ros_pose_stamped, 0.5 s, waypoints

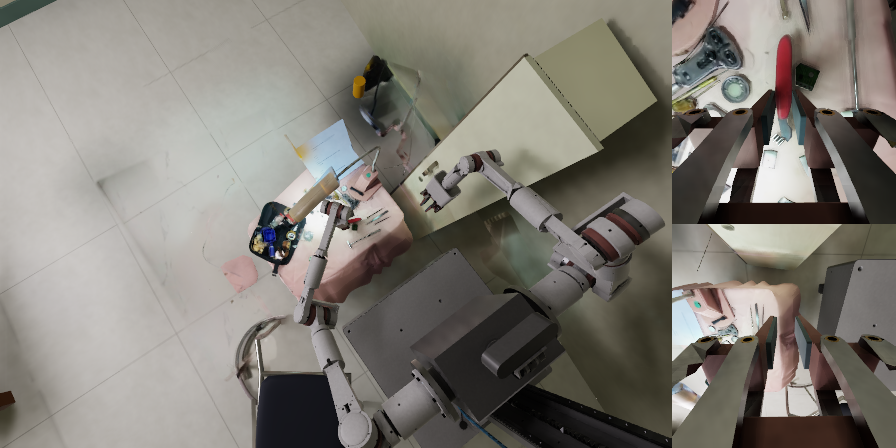R 409 -194 283, 1 9 -100, -100 0 -1, 19. L 564 19 34, -8 -25 -97, -95 31 -1, 17. Camera 305 258 1436, 19 -14 -97, -57 -82 0
right_pose: {position: {x: 0.4088, y: -0.1942, z: 0.2830}, orientation: {x: -0.708, y: 0.705, z: 0.030, w: 0.035}}
right_gripper: {position: 0.0193}
left_pose: {position: {x: 0.5637, y: 0.0189, z: 0.0340}, orientation: {x: 0.581, y: -0.803, z: 0.080, w: 0.104}}
left_gripper: {position: 0.0169}

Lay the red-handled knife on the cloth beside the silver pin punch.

right_pose: {position: {x: 0.4090, y: -0.1942, z: 0.2830}, orientation: {x: -0.708, y: 0.705, z: 0.030, w: 0.035}}
right_gripper: {position: 0.0201}
left_pose: {position: {x: 0.5631, y: 0.0141, z: 0.0361}, orientation: {x: 0.605, y: -0.785, z: 0.082, w: 0.102}}
left_gripper: {position: 0.0113}
